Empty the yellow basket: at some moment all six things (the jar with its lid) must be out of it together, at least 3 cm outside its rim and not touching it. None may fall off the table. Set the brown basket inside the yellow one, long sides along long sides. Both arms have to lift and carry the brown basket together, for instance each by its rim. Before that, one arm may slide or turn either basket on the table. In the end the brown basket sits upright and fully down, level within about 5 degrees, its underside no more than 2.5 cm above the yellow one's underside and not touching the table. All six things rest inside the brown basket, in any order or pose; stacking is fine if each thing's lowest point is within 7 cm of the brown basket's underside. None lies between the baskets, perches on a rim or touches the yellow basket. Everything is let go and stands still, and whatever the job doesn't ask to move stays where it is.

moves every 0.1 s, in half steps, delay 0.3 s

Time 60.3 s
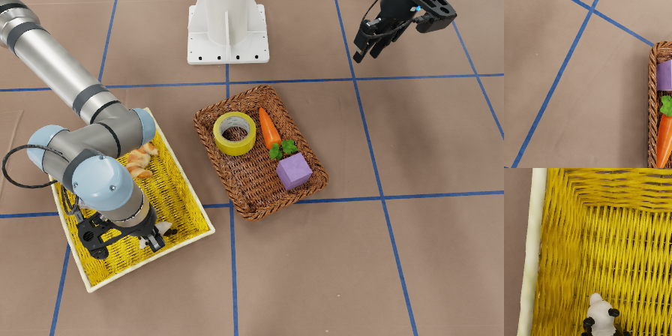C565 R442695292500600500440500580034 L564645387479597488416476451056

R545354519500506500490
R570352533500510500490
R580372537500510500490
R586388536498508500490
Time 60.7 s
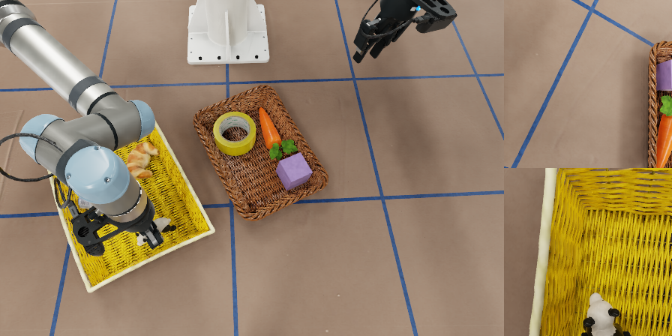C565 R442688293500600500440500580034 L564645387479597488416476451056

R564422528
R545450519
R529470512
R518482507
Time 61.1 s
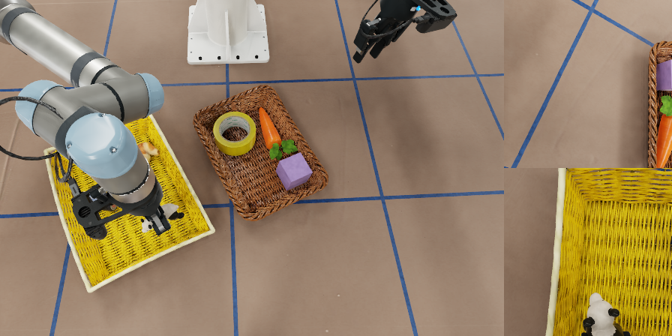C565 R450671297500600500444500583034 L564645387479597488416476451056

R512488505
R510492503
R510494503
R508494501
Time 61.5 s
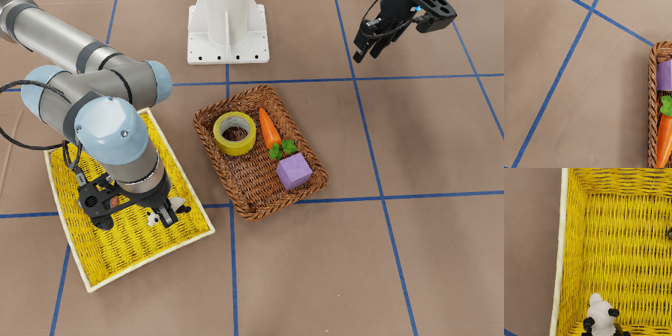C565 R454666299500600500444500583034 L564645387479597488416476451056

R508494501
R508494501
R508494501
R508494501
R506494500
R504496502
R504498502
hold
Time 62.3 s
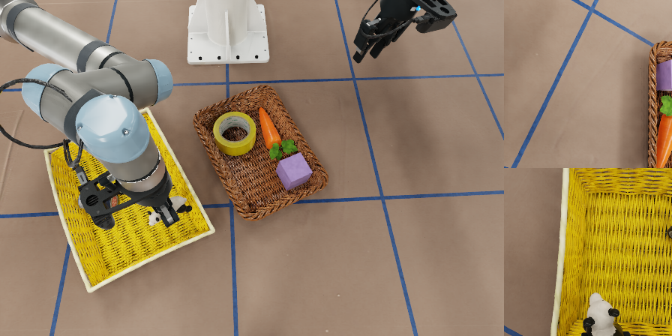C565 R454666299500600500444500583034 L564645387479597488416476451056

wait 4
R530508508500502500490
R604530533502506500490
R698554572502514500490
R684550569502512500490
R741560605500516500490
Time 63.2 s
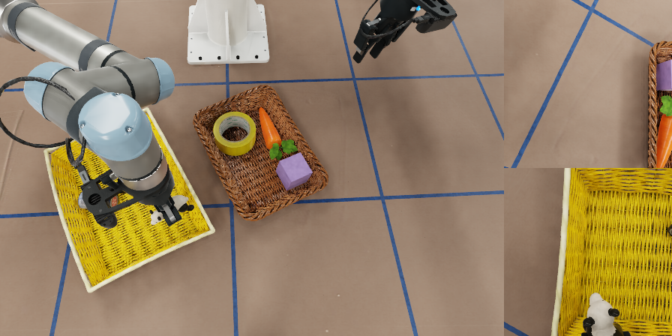C565 R456666299500600499444500583034 L564645387479597488416476451056

R683544585500512500490
R705544606500514500490
R680534600500512500490
R635526577500510500490
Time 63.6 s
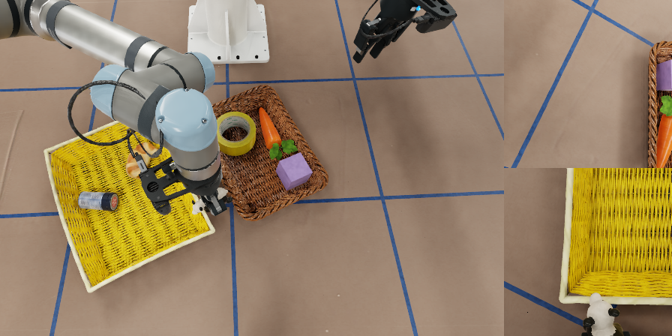C565 R475671306500600500448500585034 L564645387479597488416476451056

R589516552500506500490
R548510529
R523504514
R510502507
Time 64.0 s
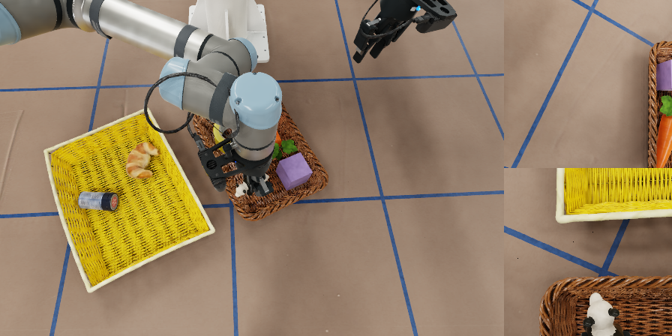C565 R499676318500600500452500588034 L564645387479597488416476451056

R504502502
hold
hold
hold
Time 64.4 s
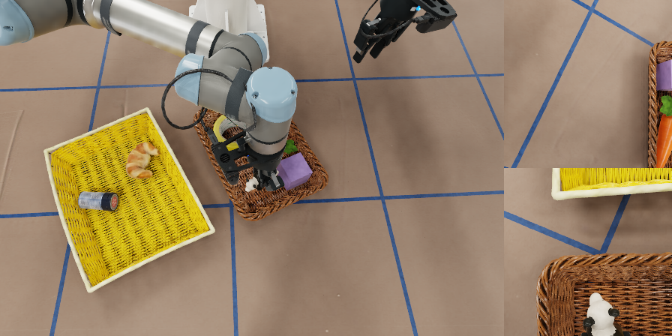C565 R505677322500600500454500589034 L564645387479597488416476451056

R500514500
R500524500
R500536500
R500542498
R498538498
R498540498
R498540500
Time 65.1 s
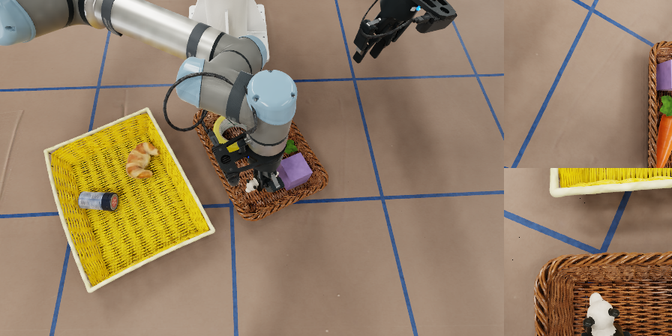C565 R505679322500600500454500589034 L564645387479597488416476451056

R500544500
R500546500
R500546500
R500542500
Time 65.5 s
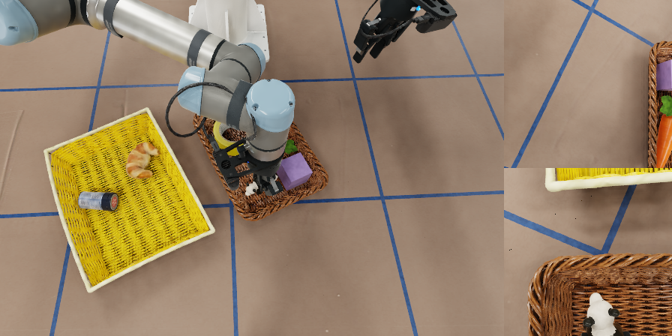C565 R505684322500600500454500589034 L564645387479597488416476451056

R500538500
R500532500
R500528500
R500520500
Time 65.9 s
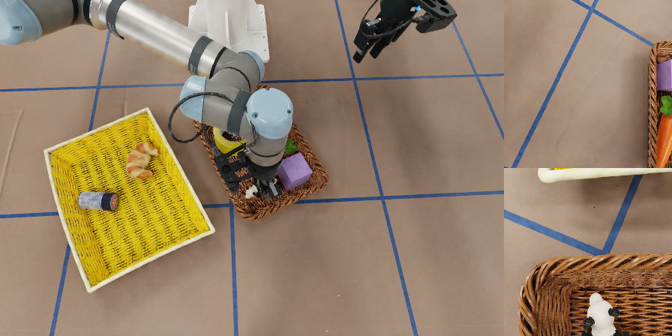C565 R505690322500600500454500589034 L564645387479597488416476451056

R500512500
R500508500500500500514
R500504500500500500513
R500502500500500500513
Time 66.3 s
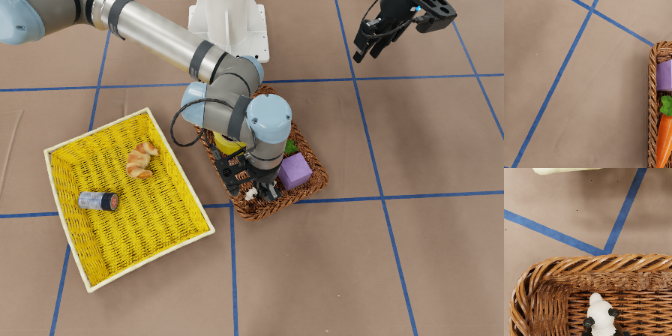C565 R505693322500600500454500589034 L564645387479597488416476451056

R500500500500500500513
R500482500500500500513
R498464500
R486434499500506500523
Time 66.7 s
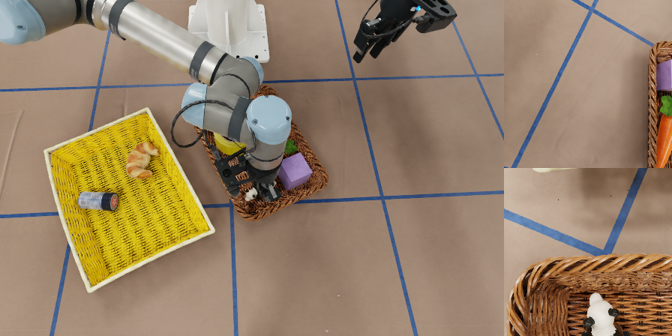C565 R505694322500600500454500589040 L564645387479597488416476451056

R472410494500512500523
R445402490500522500523
R425400489500530500523
R422414491500530500515
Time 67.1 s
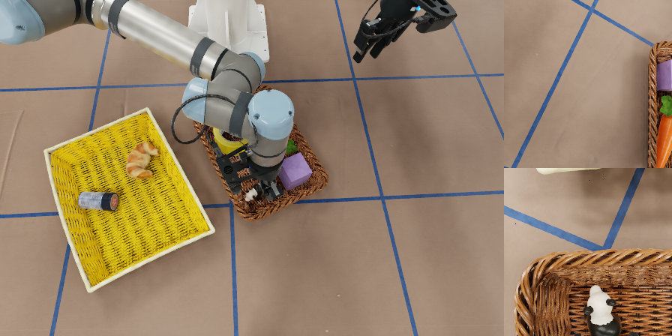C565 R505689322500600500454500589047 L564645387479597488416476451056

R424428491500526500500
R444452494500518500500
R460470495500512500500
R474486496502506500500
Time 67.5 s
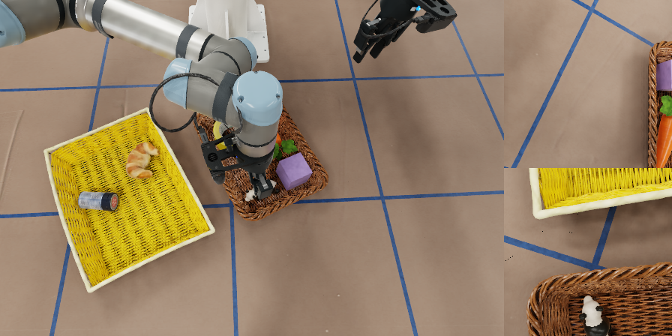C565 R499678321500600500463500593070 L564645387479597488416476451056

R484494497
R488498497
R492500497
R492502497
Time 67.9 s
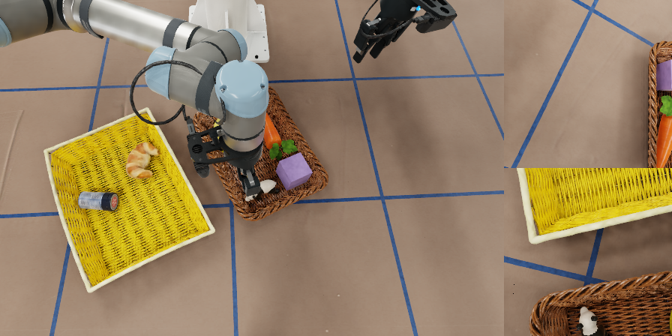C565 R494673321501600500469500595070 L564645387479597488416476451056

R492502497
R492502497
R492502497
R492502497
R494502498
hold
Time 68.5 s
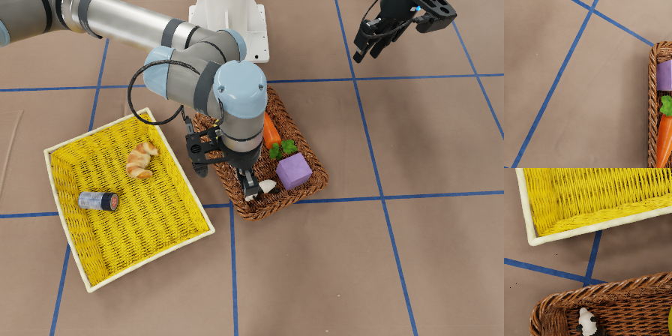C565 R494673321501600500469500595070 L564645387479597488416476451056

hold
hold
hold
hold
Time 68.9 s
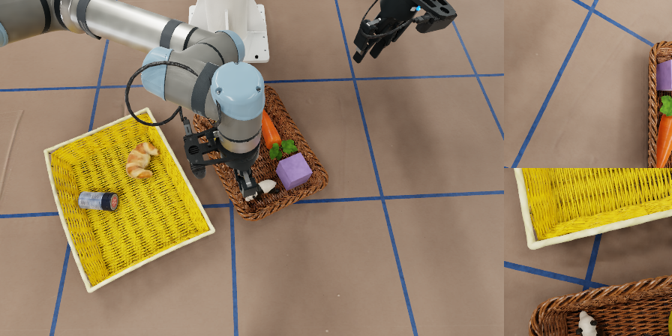C565 R493673320500600501469500595070 L564645387479597488416476451056

R480504493498504500500
R420516474498510502500
R333528453498520502500
R238536436500530502500
R269530448500528500500
R215524453500534500500
R286514469500526500500
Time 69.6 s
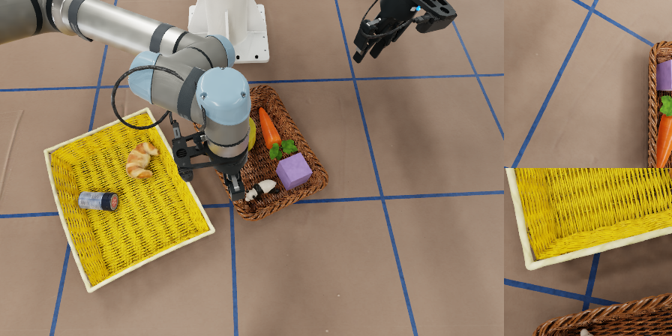C565 R484675318500600500473500596070 L564645387479597488416476451056

R241508476500530500500
R220498491500534500500
R272494496500528500500
R279488507500526498500
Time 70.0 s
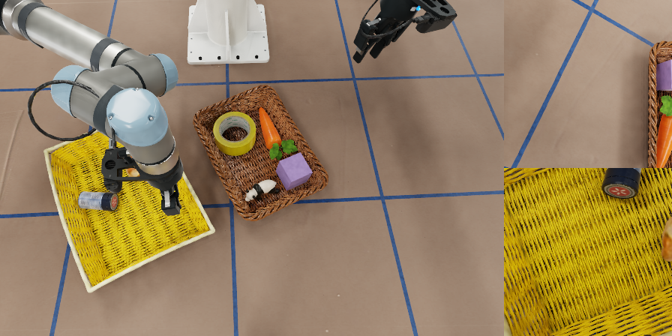C565 R456678312499600500484500599070 L564645387479597488416476451056

R327486510500522498500
R379488510500514498500
R425492507500510500500
R460496505
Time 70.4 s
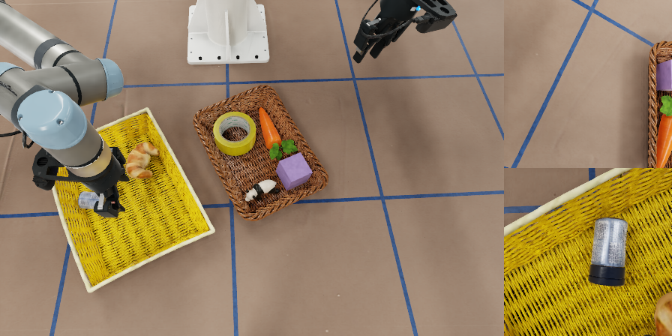C565 R426678310499600500496500600070 L564645387479597488416476451056

R482498503
R492498501
hold
hold
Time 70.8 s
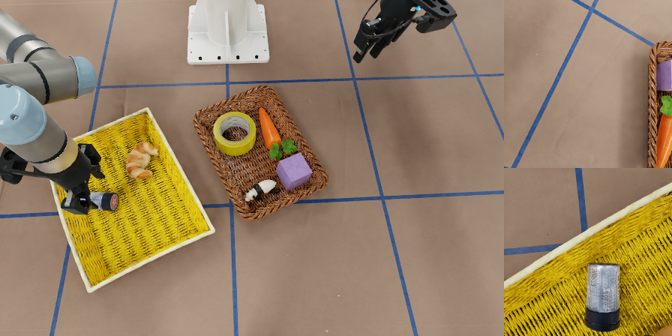C565 R411677311500600500502500600070 L564645387479597488416476451056

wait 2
R492508501
R484516503
R476524504498502498500
R472528504
R476536504
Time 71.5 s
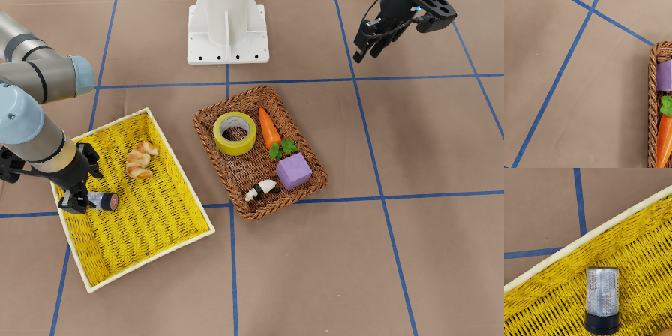C565 R411677311500600500503500600070 L564645387479597488416476451056

R480542503
R486546503
R490550501
R492552501500502500500
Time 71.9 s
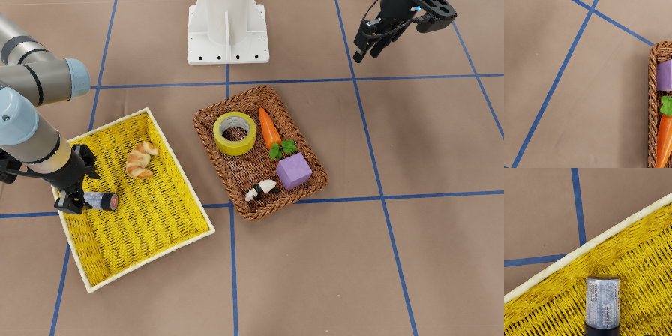C565 R407680312500600500504500600070 L564645387479597488416476451056

R492552501
R494546502
R496546502
R498546502
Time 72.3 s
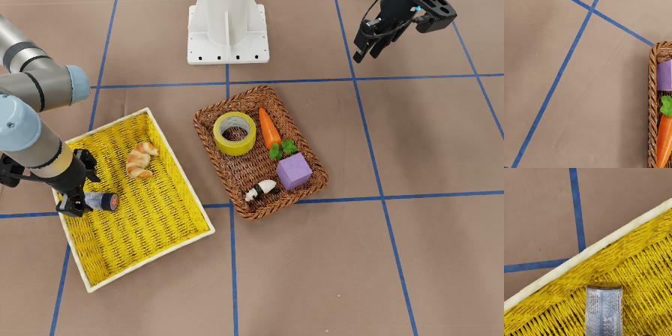C565 R406685312501600499504501600070 L564645387479597488416476451056

R500550502
R500544502
R500538502
R502534502
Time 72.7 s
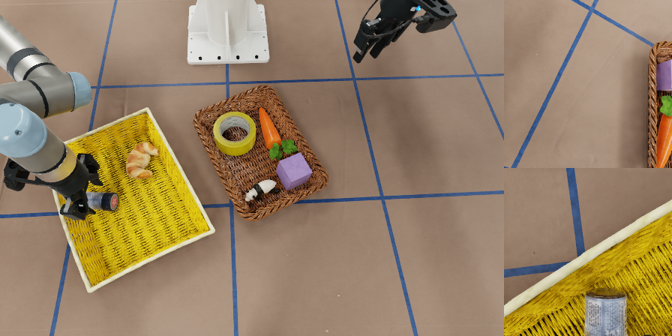C565 R405690312501600499505501600070 L564645387479597488416476451056

R502524502500500500460
R504516500500500500460
R504510500500500500460
R504506500
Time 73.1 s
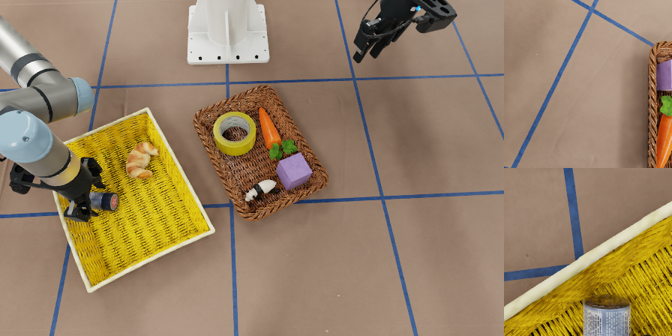C565 R405695312501600500505500600070 L564645387479597488416476451056

R506502500500498500460
R506502500500498500460
R504502500500498500460
R504502500500498500460
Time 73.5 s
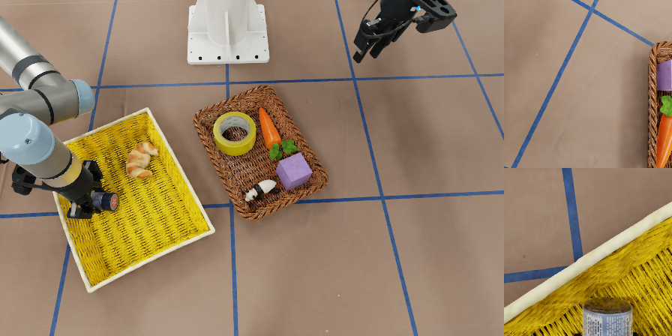C565 R405696312501600500505500600046 L564645387479597488416476451056

R504480500500500500460
R502458502
R506420502
R508384503500498500490
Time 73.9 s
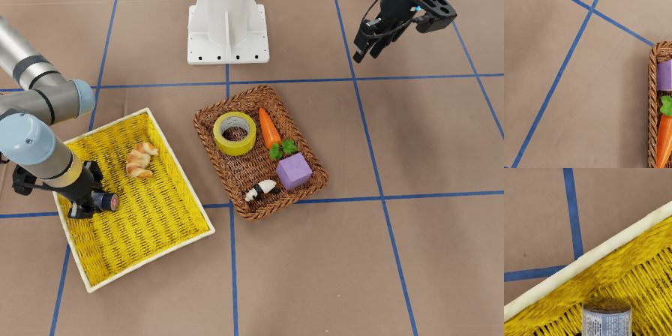C565 R405697312501600500505500600044 L564645387479597488416476451056

R531370510500490500490
R555364518500480500490
R583368524500474500490
R600372527500468500490
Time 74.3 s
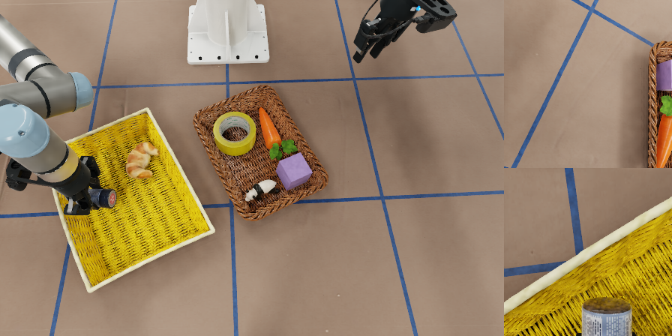C565 R406689312500600500505500600044 L564645387479597488416476451056

R596392527500472500490
R587410524500478500490
R563438518500484500490
R541462513500490500490
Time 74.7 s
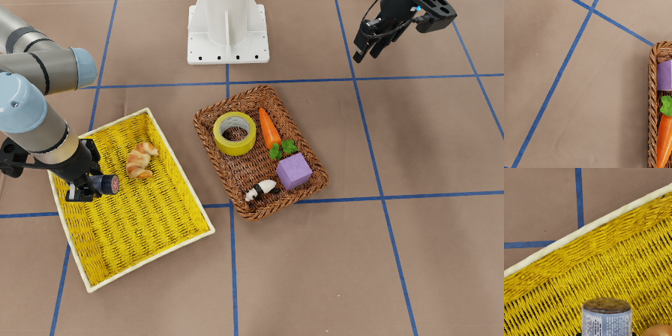C565 R414673315500600500495500600044 L564645387479597488416476451056

R524478508
R514488503
R508494503
R504496500
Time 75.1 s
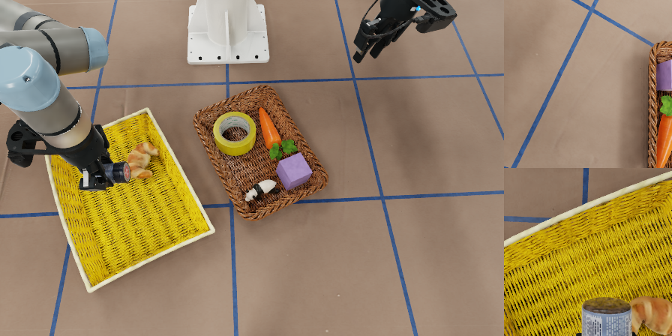C565 R422665317500600500488500599044 L564645387479597488416476451056

hold
hold
hold
R532512500500496500490
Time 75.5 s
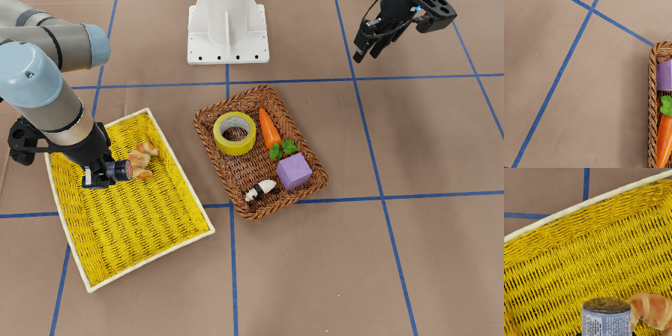C565 R423663317500600500487500599044 L564645387479597488416476451056

R616538508500484500490
R731570528500468502490
R715564527500470502490
R801576561500460502490
R733556554500468500490
R793560590500462500490
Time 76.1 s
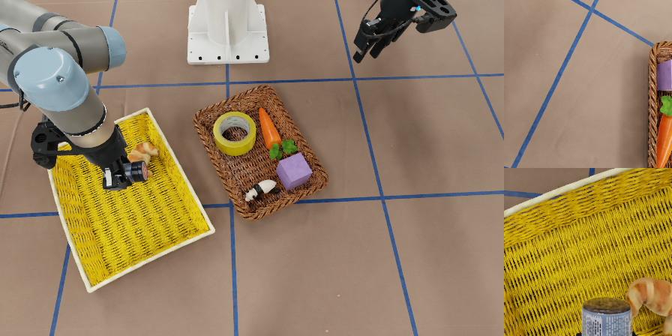C565 R435667318500600500481500598044 L564645387479597488416476451056

R723542575500470500490
R752538601500468498490
R685526581500476498490
R663520577500480498490
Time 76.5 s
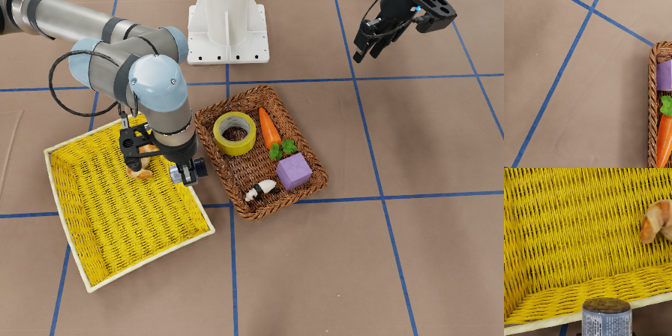C565 R463674323499600500468500595044 L564645387479597488416476451056

R611512554500486500490
R570508535500492500490
R539504521
R519502511
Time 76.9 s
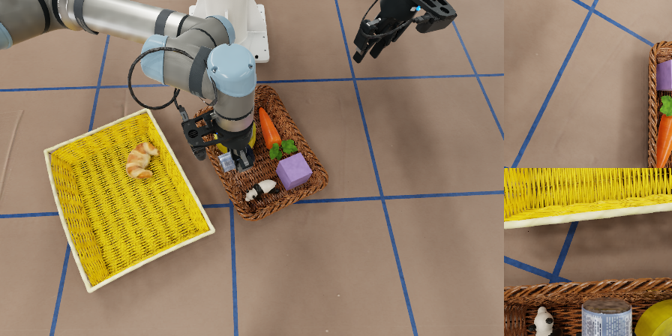C565 R491678335500600500456500590044 L564645387479597488416476451056

R510502505
R504502502
hold
hold
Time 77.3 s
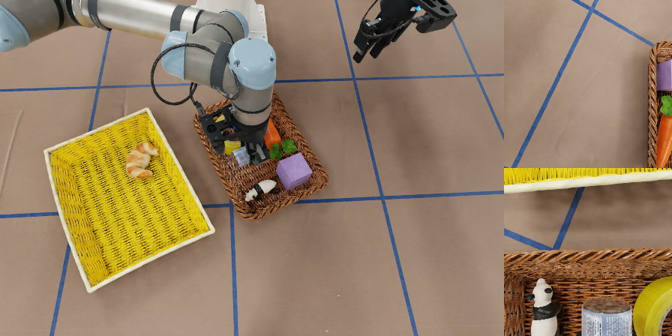C565 R498679338500600500454500589044 L564645387479597488416476451056

hold
R502514500
R502526502502498500490
R502536502
R502544502
R502538502
R500540502
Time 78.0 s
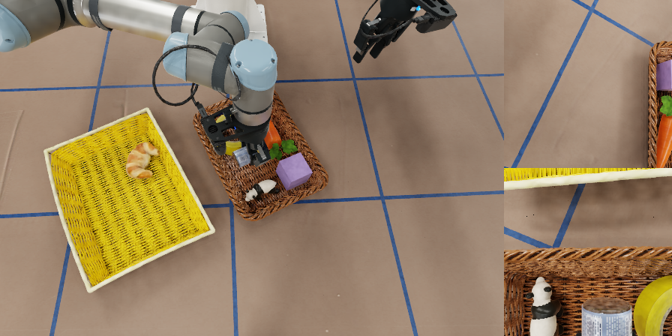C565 R498680338500600500454500589044 L564645387479597488416476451056

R500542502
R500544502
R498548500
R498548500
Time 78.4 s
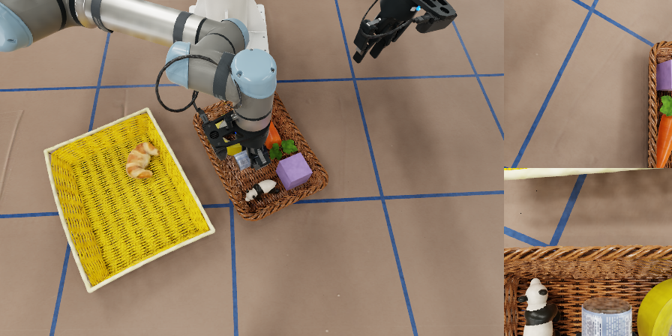C565 R498684338500600500453500588044 L564645387479597488416476451056

R498544500
R498540500
R498534500
R498530500
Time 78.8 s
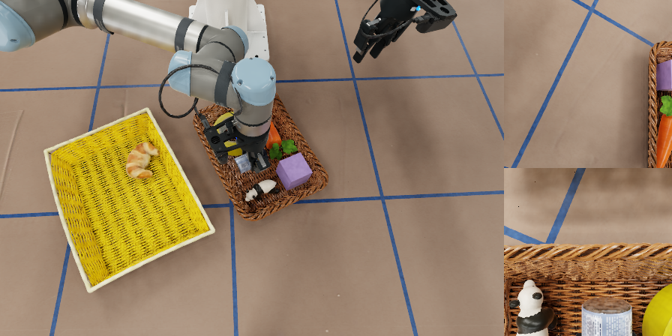C565 R498690339500600501453500588044 L564645387479597488416476451056

R498522500
R500514500
R500508500500500500514
R500504500500500500512
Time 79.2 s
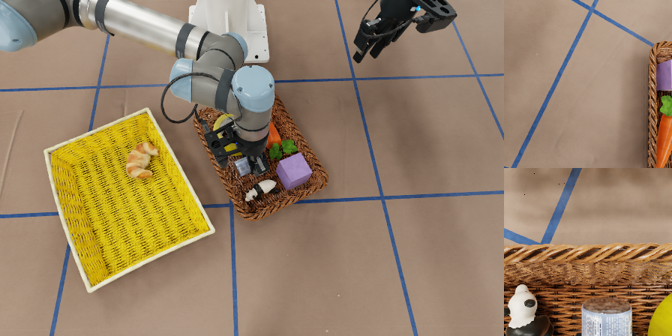C565 R498694338500600501453499588044 L564645387479597488416476451056

R500502500500500500512
R500502500500500500512
R500480500500500500512
R500458500
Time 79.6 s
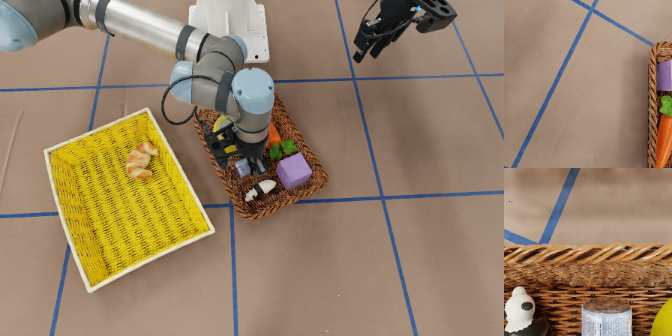C565 R498696338500600501453499588044 L564645387479597488416476451056

R488422501500492500525
R476392500500486500525
R452386503500472500525
R427390507500462500525
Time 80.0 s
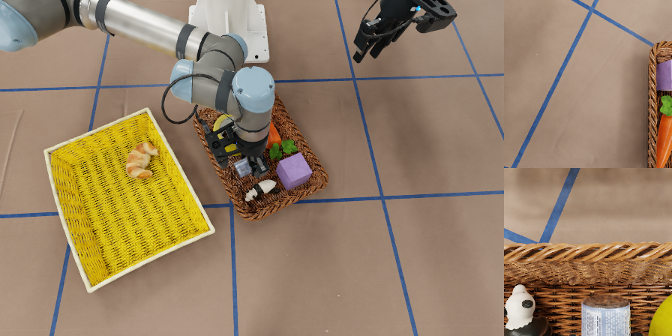C565 R498694339500600501453499588056 L564645387479597488416476451056

R423408507500462500516
R425422507500464500500
R443448506500476500500
R460468503500484500500
